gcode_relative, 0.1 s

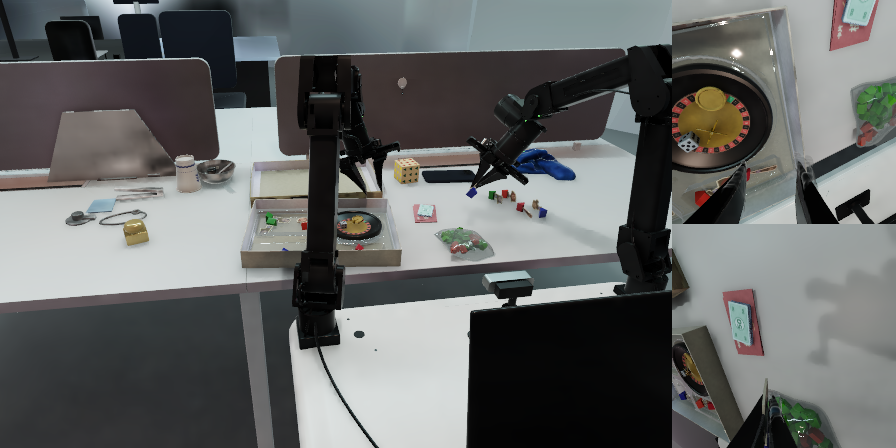R 354 -117 94, 17 52 -84, -34 -77 -54, 4. L 337 138 113, -18 -31 -93, -27 -90 35, 34. Camera -619 366 559, 87 -13 -48, -15 -99 0

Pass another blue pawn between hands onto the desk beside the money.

T1 G91 G1 X2.0 Y-8.7 Z-0.6 A-2.4 B0.2 C1.4 S0.0
T2 G91 G1 X1.9 Y12.4 Z-1.6 A1.4 B-0.5 C1.7 S34.0
